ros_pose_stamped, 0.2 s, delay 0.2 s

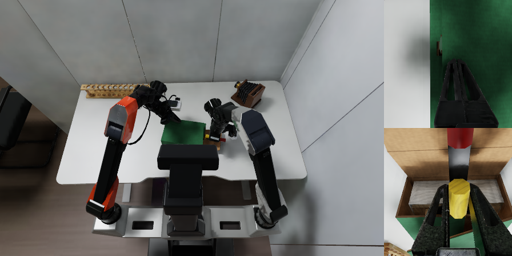R 340 -106 61, 3 20 -98, -99 15 0, 17. L 400 50 107, -11 -69 -72, -99 15 2, 0. Camera -114 -35 986, 48 2 -88, 2 -100 -1
right_pose: {position: {x: 0.3404, y: -0.1058, z: 0.0607}, orientation: {x: -0.650, y: 0.753, z: 0.069, w: 0.078}}
right_gripper: {position: 0.0167}
left_pose: {position: {x: 0.4002, y: 0.0496, z: 0.1071}, orientation: {x: 0.608, y: -0.700, z: 0.240, w: 0.289}}
left_gripper: {position: 0.0000}

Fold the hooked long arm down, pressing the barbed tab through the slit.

right_pose: {position: {x: 0.3403, y: -0.1059, z: 0.0607}, orientation: {x: -0.650, y: 0.753, z: 0.069, w: 0.078}}
right_gripper: {position: 0.0000}
left_pose: {position: {x: 0.4017, y: 0.0503, z: 0.1037}, orientation: {x: 0.608, y: -0.701, z: 0.242, w: 0.285}}
